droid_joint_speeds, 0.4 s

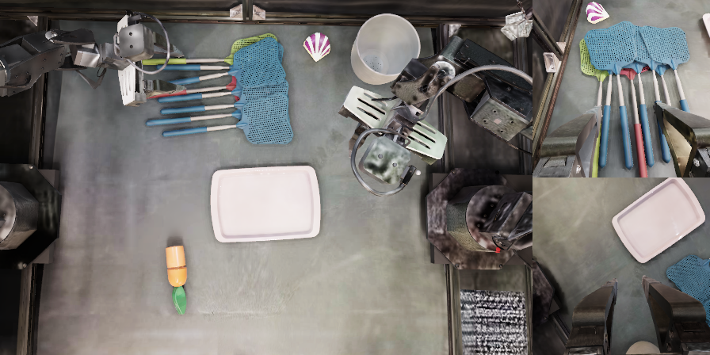R joints -36 -11 20 24 85 -98, 97 -186 218, -36 20 -91, 50 87 -1, 26. L joints 57 8 38 -84 38 120, 278 131 89, 6 -79 -61, -100 -8 0, 59. Camera 0 -9 854, 10 -4 -99, 1 -100 4

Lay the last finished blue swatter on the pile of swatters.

[0.00, 0.00, 0.00, 0.00, 0.00, 0.00, 0.59, 0.07, -0.26, -0.04, 0.39, 0.12, -0.45, 0.00]
